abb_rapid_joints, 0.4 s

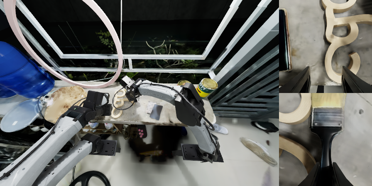R joints 54 132 110 -44 11 15, 341 120 52, 38 19 -90, 59 -81 8, 19. L joints -12 48 31 -42 -6 -11, 216 273 90, 51 0 -86, 1 -100 0, 46. Camera -25 34 619, 57 5 -82, 5 -100 -3
T_ROB_R: MoveAbsJ [54.4,132.4,109.5,-44.3,11.4,15.1], vmax, fine, tool0;
T_ROB_R: g_MoveTo 18.9;
T_ROB_L: MoveAbsJ [-12.0,47.9,30.6,-42.3,-6.3,-11.0], vmax, fine, tool0;
T_ROB_L: g_MoveTo 46.4;

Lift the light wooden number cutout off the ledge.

T_ROB_R: MoveAbsJ [57.5,130.2,121.4,-61.3,5.9,9.0], vmax, fine, tool0;
T_ROB_R: g_MoveTo 0.0;
T_ROB_L: MoveAbsJ [-12.3,54.5,21.2,-26.8,-6.3,-11.3], vmax, fine, tool0;
T_ROB_L: g_MoveTo 46.2;
